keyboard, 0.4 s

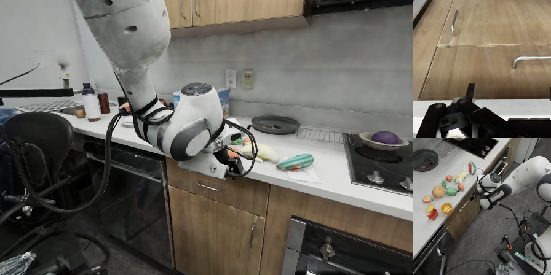R 48 363 588, 21 89 42, -88 -2 48, 88. Camera 556, 0 36 93, 100 1 0

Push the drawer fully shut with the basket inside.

> r5 s3 x1
